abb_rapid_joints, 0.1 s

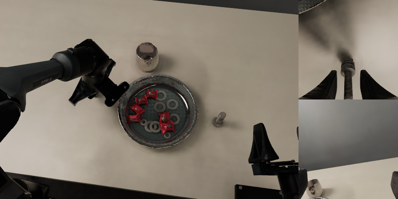R joints 11 1 -1 18 5 1, 180 -257 249, 98 20 4, 21 -93 -31, 100. L joints -20 108 -63 16 51 84, 318 190 45, 12 21 -97, -86 52 0, 28. Camera -13 -19 741, 42 6 -91, 13 -99 0
T_ROB_R: MoveAbsJ [10.9,0.6,-1.0,17.9,4.6,1.1], vmax, fine, tool0;
T_ROB_R: g_MoveTo 99.8;
T_ROB_L: MoveAbsJ [-20.1,108.3,-62.7,15.9,50.6,84.3], vmax, fine, tool0;
T_ROB_L: g_MoveTo 27.8;

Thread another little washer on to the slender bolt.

T_ROB_L: MoveAbsJ [-22.2,106.3,-64.8,14.7,55.1,83.9], vmax, fine, tool0;
T_ROB_L: g_MoveTo 26.8;
